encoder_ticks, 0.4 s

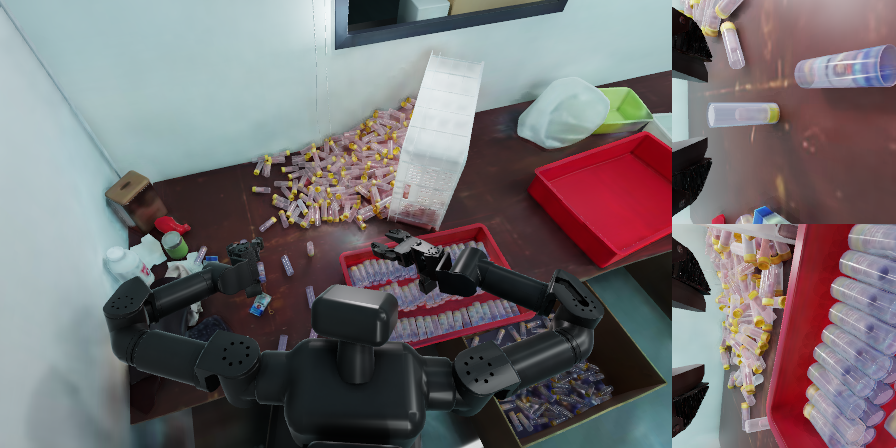R joints -87 -68 96 -127 89 -21 22, 497 -90 173, 64 54 -54, -64 77 1, 46. L joints -80 77 -102 -120 -70 1 -60, 514 377 88, 70 27 -66, -34 94 2, 48. Camera -184 32 1234, 57 2 -82, 4 -100 0
1059,1272,3138,601,3057,1812,2296,46,1143,2928,891,681,1247,2062,1361,48

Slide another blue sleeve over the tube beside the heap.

1059,1272,3138,601,3057,1812,2296,46,1066,2869,941,715,1511,1892,1283,49
